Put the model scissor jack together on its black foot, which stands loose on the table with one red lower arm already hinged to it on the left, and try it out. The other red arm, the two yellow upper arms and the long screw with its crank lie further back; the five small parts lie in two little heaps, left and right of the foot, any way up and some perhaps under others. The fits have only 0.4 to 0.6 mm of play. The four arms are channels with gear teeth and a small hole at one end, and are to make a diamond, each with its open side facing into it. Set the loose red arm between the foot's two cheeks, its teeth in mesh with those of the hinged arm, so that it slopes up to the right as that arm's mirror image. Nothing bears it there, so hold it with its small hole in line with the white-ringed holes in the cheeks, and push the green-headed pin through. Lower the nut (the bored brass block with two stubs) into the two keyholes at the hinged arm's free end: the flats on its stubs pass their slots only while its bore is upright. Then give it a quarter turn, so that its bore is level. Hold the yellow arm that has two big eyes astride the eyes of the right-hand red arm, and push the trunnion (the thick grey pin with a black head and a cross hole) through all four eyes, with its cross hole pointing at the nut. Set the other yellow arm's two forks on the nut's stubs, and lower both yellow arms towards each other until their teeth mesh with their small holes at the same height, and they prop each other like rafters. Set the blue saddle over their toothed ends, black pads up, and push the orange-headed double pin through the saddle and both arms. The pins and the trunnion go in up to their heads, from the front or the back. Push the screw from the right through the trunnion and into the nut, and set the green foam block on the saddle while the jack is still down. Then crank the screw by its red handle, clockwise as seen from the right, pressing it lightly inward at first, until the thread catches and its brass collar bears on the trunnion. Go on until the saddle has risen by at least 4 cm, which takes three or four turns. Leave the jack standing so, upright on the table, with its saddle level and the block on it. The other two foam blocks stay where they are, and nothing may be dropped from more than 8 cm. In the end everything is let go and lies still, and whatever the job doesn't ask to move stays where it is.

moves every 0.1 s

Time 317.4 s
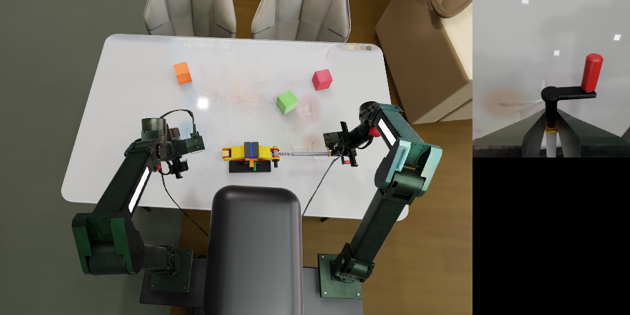C571 R590725330466593487503487401012 L456704324520591537475468591063

R492500501500501503490
R493500501500501503490
R494500501500501503490
R496499502
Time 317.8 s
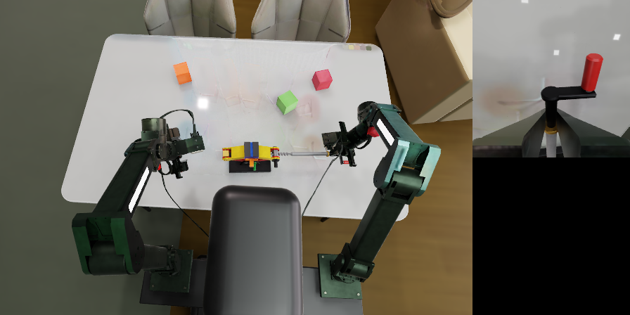C571 R588725330465593487503487401012 L456704324520591537475468591063

R497499501
R498499501
R498499501
R498499501
R499499501
R499499501
